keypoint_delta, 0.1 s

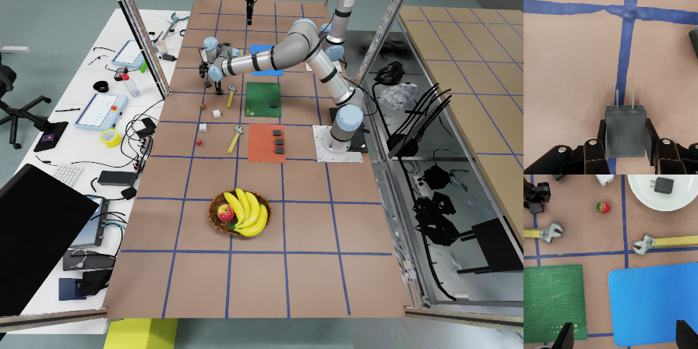R -45 679 1343, -4 100 3, 5 -3 100, 89. L -239 1004 1150, 1 100 0, -9 0 100, 35. Camera 1019, 3 88 48, 100 -3 0

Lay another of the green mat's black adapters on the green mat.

L525451498499500486497499511
